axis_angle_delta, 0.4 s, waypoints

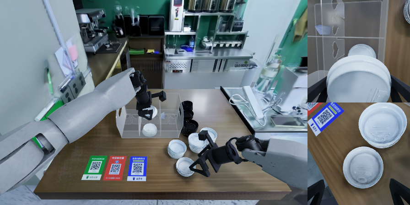R 517 -115 82, 25 64 -73, 75 -60 -27, 89. L 745 80 156, 16 -27 -95, -99 -1 -17, 80. Base. Camera 155 60 635, 81 0 -58, 0 -100 0

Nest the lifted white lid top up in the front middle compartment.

right position: 0.3 0.1 -1.2; rotation: -0.98 -0.21 -0.02 15.9; gripper: 9.0
left position: 0.3 -0.1 -1.3; rotation: 0.98 0.19 0.10 14.6; gripper: 7.5
base: 0.0 0.0 0.0
